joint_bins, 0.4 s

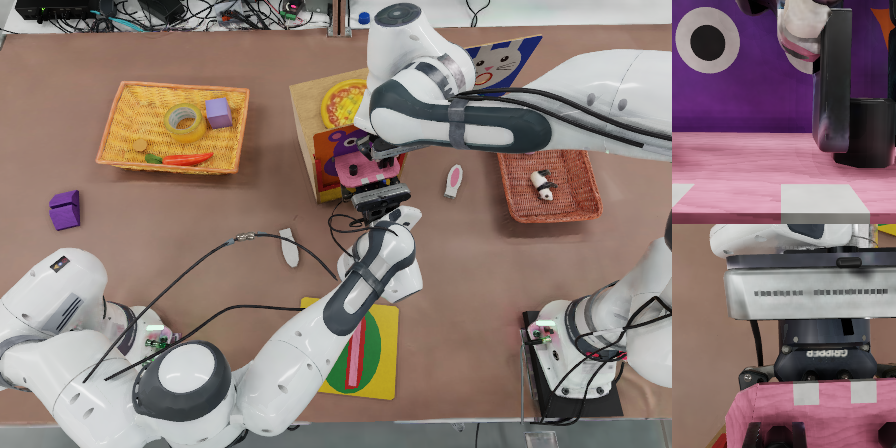R joints 64 10 -17 -111 8 113 -149, 349 -84 248, -14 -4 -99, -26 96 0, 19. L joints 52 -78 -117 -100 29 129 -124, 392 -37 174, 97 25 -5, 25 -97 1, 58. Camera -98 23 1034, 35 0 -94, -1 -100 -1

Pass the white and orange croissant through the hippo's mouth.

128 128 128 128 128 128 128 0 128 128 128 128 128 128 128 228
